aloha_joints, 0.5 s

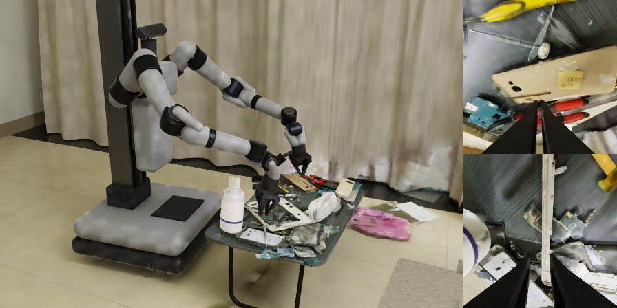R joints -47 25 -55 -67 -37 -11 -83, 493 -155 54, -16 -14 -98, 74 64 -21, 21. L joints -39 31 -39 -70 -61 -33 -67, 540 225 58, 14 10 -98, -58 81 0, 4. Camera 930 -1646 835, -33 88 -34, 94 35 0
[-0.678, 0.545, -0.672, -1.222, -1.058, -0.580, -1.171, 0.04, -0.818, 0.442, -0.956, -1.165, -0.652, -0.196, -1.449, 0.24]

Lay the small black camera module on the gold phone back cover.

[-0.663, 0.502, -0.656, -1.163, -1.114, -0.594, -1.134, 0.01, -0.820, 0.442, -0.961, -1.165, -0.649, -0.194, -1.449, 0.25]
